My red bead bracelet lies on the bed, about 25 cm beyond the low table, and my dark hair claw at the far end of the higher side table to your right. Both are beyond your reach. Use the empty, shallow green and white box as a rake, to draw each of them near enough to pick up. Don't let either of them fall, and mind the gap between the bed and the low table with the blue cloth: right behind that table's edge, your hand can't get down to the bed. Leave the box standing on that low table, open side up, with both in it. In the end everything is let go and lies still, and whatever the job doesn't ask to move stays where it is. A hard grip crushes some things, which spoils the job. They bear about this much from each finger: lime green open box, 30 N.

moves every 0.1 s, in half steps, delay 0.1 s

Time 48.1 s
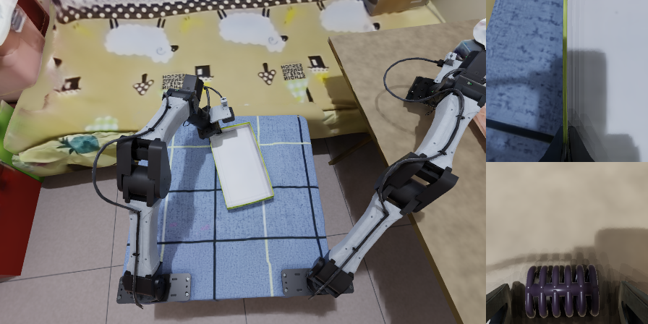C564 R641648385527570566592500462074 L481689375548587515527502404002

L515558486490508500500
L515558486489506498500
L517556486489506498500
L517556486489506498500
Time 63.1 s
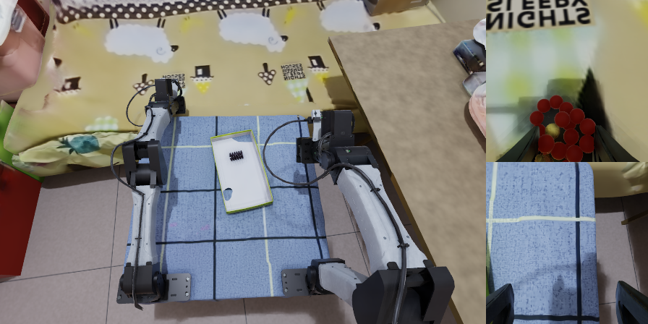C564 R550657343499580559600498504071 L431712425498572570600500504036

R495458503511494504500
R497464503509496504500
R498478502505498503500
R500494500
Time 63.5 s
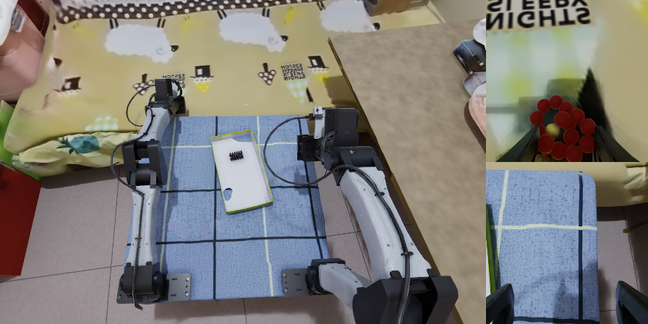C564 R549652343497578563600499506071 L431712425498572570600500504036

hold
hold
hold
L499486496
L498472492
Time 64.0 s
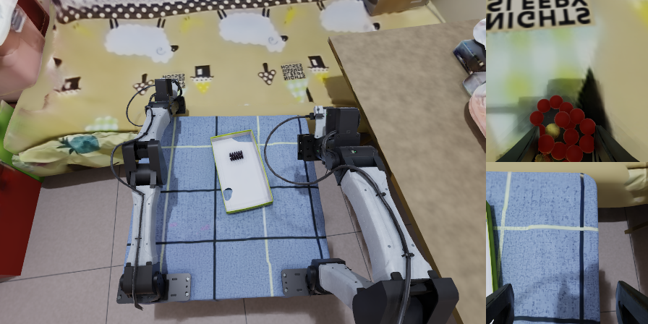C564 R549652343496578563600500507071 L431712425498572569600500504036

L500444490
L502416489
L506376482506500499500
L512336481512500499500
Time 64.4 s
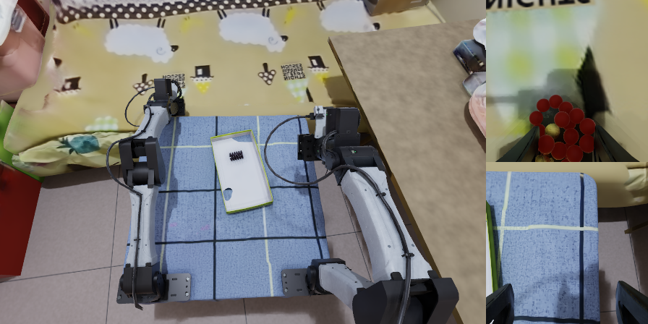C564 R549652343496578563600500507071 L432711418498578562600500503036

L531304464520498500500
L548292448525496501500
L580326427525494501500
L597368413523492501500
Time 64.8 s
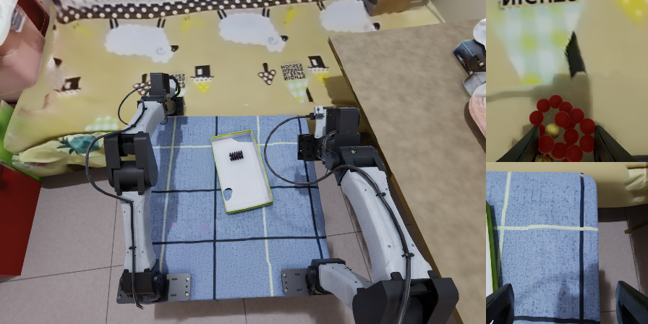C564 R549652343496578563600500507071 L438691406497577563600500503036

L603416399518488500500
L598440396514484499500
L592442400516480498500
L591432404520478498500
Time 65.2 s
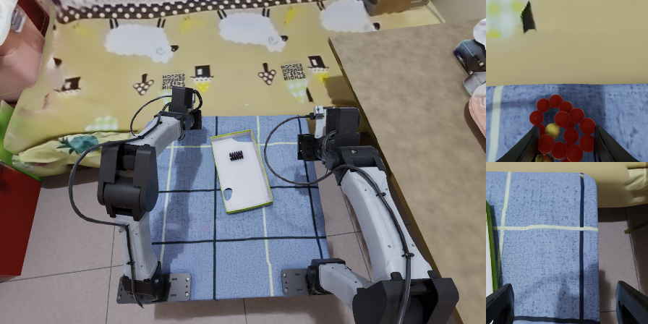C564 R549652343496578563600500507071 L455689386496578562600502504036

L592426406522478497500
L592426408523476495500
L592432408523474495500
L591438404521474493500
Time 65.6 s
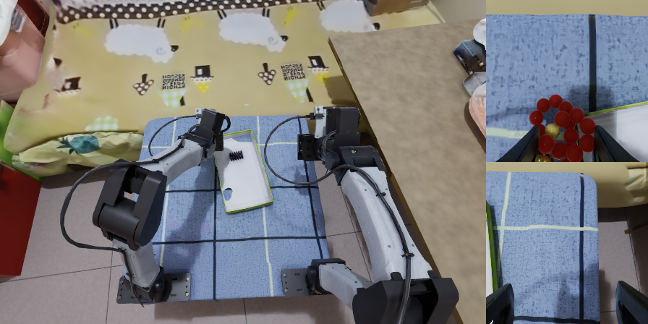C564 R549652343496578563600500507071 L473686365492578563600505507036

L591442404521474493500
L592442406523472491500
L588456415524472488500
L585472424524472487500
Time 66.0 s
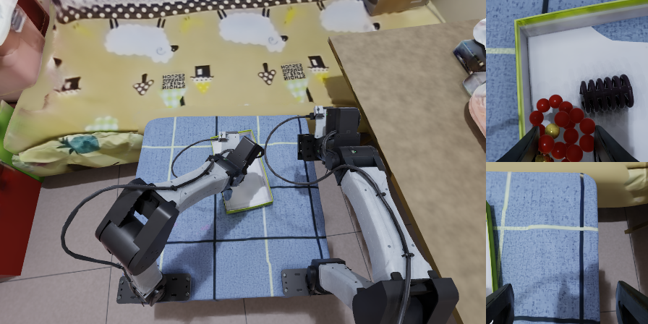C564 R549652343496578563600500507071 L492685341485577562599509512036

L552510460524474487500
L529548493521478485500
L505560513514482491500
L497552513508488498500
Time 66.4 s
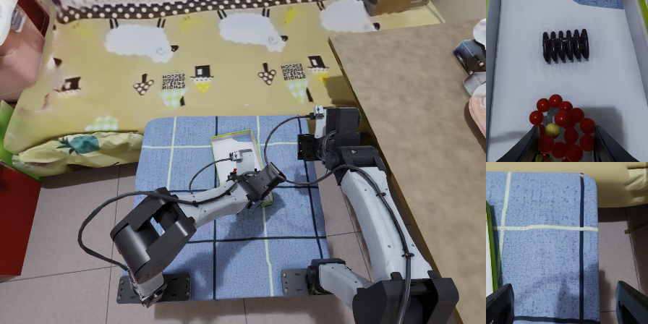C564 R549652343496578563600500507071 L499691333485574566598504519036

L506522517509492496500
L511510520511494495500
L508510517507494496500
L507508513506496499500
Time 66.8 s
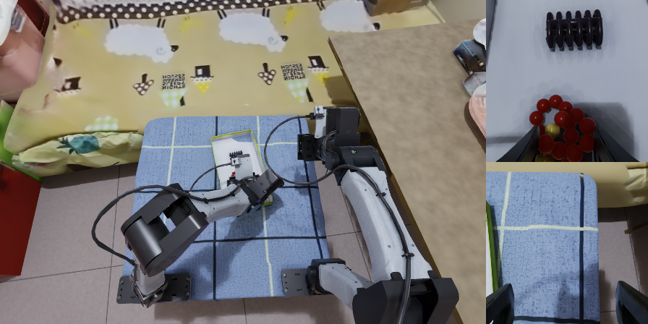C564 R549652343496578563600500507071 L498695334483572567598503521036

L507508511
L507508511
L507508511
L507508511
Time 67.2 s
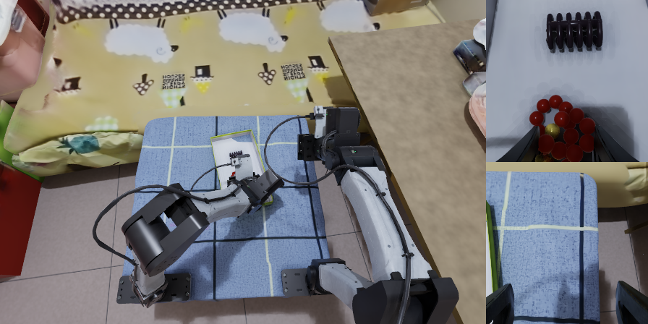C564 R549652343496578563600500507071 L498695334483571568598503522036

L506508509
L506508509
L506508509
L503504505501498496535
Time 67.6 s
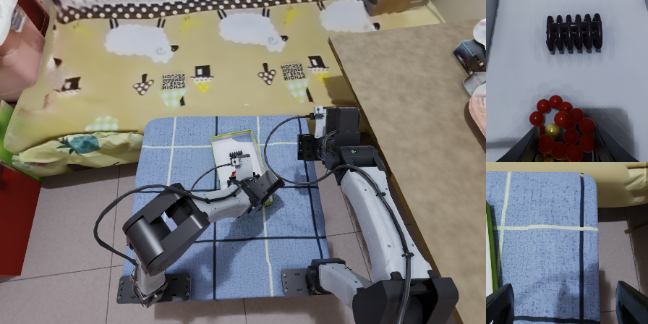C564 R549652343496578563600500507071 L498695334482571568597503522036

L500500500501498496535
L502472500501498496518
L508444500
L514398499503498493500
